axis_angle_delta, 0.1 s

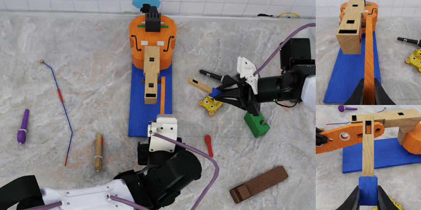R 404 -152 137, 15 87 -47, 99 -17 0, 19. L 328 -15 111, 94 -3 -34, -2 -100 2, 9. Camera 1 8 841, 47 -2 -88, 1 -100 2

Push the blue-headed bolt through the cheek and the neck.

right position: 0.0 0.0 0.0; rotation: 0.17 -0.99 -0.02 0.1; gripper: 0.0
left position: 0.2 0.4 -0.3; rotation: 0.89 0.35 0.29 1.1; gripper: 0.0
